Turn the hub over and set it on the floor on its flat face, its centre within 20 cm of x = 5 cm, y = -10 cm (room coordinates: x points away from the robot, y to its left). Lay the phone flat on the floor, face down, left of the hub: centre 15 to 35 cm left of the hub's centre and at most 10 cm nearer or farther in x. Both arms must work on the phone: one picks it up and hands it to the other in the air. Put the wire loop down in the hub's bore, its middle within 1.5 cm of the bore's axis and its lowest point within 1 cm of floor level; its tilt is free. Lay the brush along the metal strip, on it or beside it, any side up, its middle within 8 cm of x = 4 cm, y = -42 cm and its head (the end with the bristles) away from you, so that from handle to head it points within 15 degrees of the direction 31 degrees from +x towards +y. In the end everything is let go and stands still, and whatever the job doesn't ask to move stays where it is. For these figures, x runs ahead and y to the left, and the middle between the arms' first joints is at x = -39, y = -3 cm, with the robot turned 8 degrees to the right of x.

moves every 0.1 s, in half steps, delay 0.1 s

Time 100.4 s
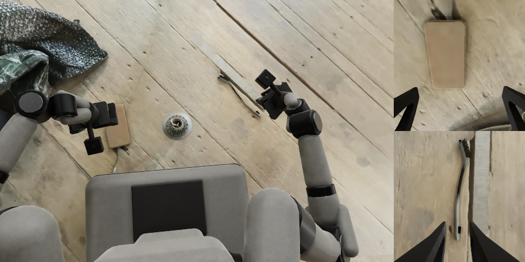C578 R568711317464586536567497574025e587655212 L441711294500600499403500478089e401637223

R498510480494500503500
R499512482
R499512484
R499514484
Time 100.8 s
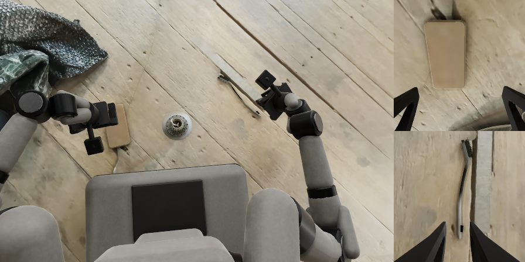C578 R568710316463586535567498574025e587655211 L441711294500600499403500478089e401637223

R499512484
R499512484
R499512484
R499512484
R499512484
R499512484
R499510488
R499506492
hold
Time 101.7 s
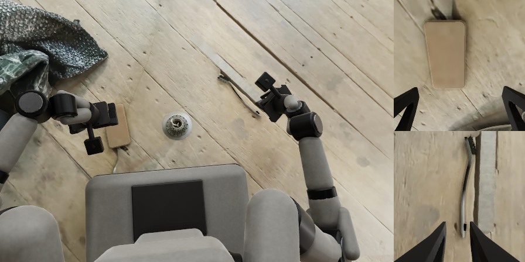C578 R568711314462586534567500574025e587655211 L441711294500600499403500478089e401637223

R500502496
hold
hold
hold
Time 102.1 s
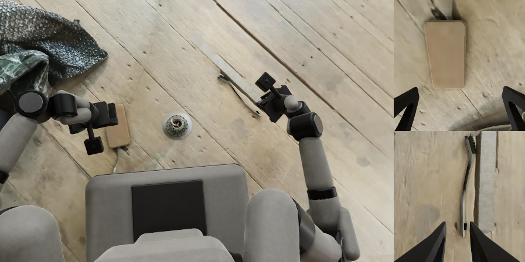C578 R568711314462586534567500574025e587655210 L441711294500600499403500478089e401637223

hold
hold
hold
hold
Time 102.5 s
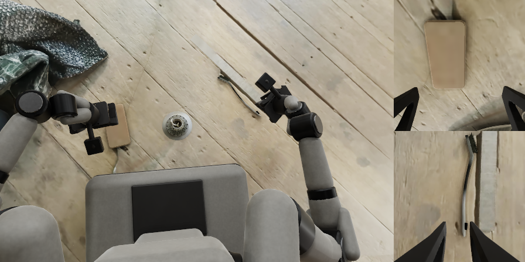C578 R568712314462586533567500574025e587655210 L441711294500600499403500478089e401637223

hold
hold
hold
hold
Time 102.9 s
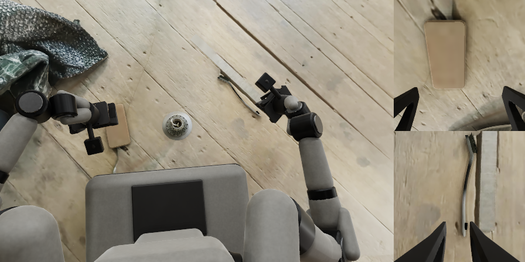C578 R568712314462586533567501574025e587655210 L441711294500600499403500478089e401637223

done
